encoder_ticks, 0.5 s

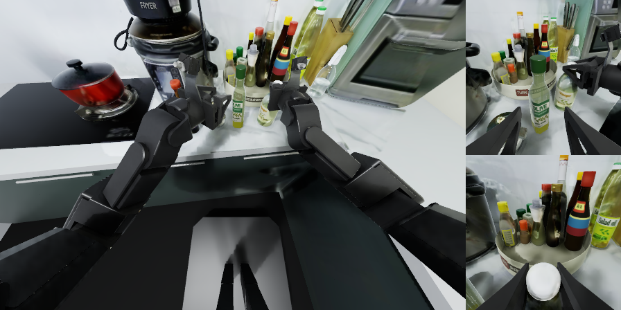R joints -31 25 47 -110 -22 -41 34, 638 -117 166, 98 17 -12, 17 -99 0, 31. L joints 20 -25 -33 128 29 14 -46, 528 58 207, 80 -58 -14, -58 -81 -1, 49. Torso joints 63. Base. Camera 220 27 424, 50 0 -87, 0 -100 0
1698,2334,2579,796,1793,1580,2438,31,2281,1769,1676,3504,2381,2203,1530,49,63,0,0,2048

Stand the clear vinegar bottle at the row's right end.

1712,2334,2581,806,1793,1578,2444,62,2281,1769,1676,3504,2381,2203,1530,50,63,0,0,2048
